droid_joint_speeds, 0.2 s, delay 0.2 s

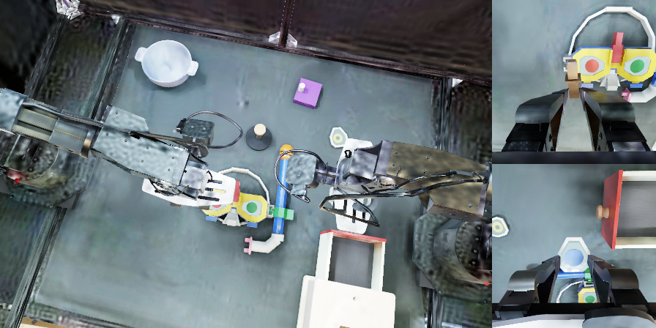R joints -7 -7 25 0 72 -7, 35 -168 146, 0 -1 -100, -100 -1 0, 33. L joints -2 6 16 0 67 -98, -25 101 114, 0 0 -100, 7 -100 0, 11. Camera -101 -10 727, 26 5 -96, 21 -98 1

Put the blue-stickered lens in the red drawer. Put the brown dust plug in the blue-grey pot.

[0.59, -0.03, 0.12, 0.00, -0.09, 0.59, 1.00, 0.86, -0.25, 0.22, 0.00, 0.04, 0.86, 1.00]
